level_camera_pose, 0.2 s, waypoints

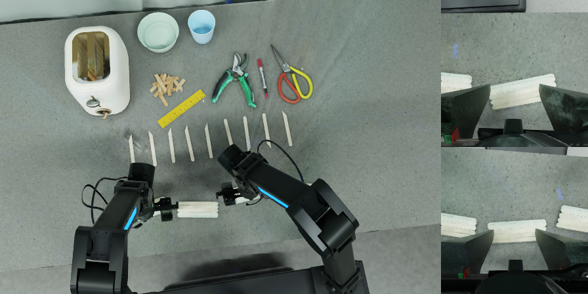R 78 1261 151, 1 99 -13, -99 -1 -17, 64. L -188 1260 97, 2 99 -12, -99 1 -10, 63. Camera 1317, 0 97 22, 100 0 0
R520815288501599487401499483064 L453815274502599488401501490063

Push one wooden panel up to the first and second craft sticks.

R520817284502599485401500484065 L452817271502599486401500486066
